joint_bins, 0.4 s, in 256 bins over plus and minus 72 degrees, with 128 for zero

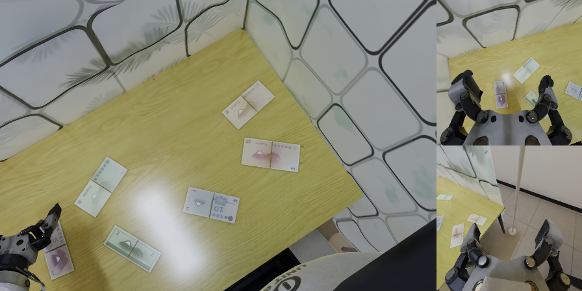R joints -55 11 32 -83 -15 -41 -21, 445 -517 295, 83 47 -31, 50 -86 1, 120. L joints 89 -74 -111 -117 57 -25 -64, 453 340 209, 77 -23 -60, -29 -96 0, 120. Camera 224 33 912, 20 -12 -97, -53 -85 0

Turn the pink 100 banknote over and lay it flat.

124 133 131 94 131 152 157 224 128 128 128 128 128 128 128 255
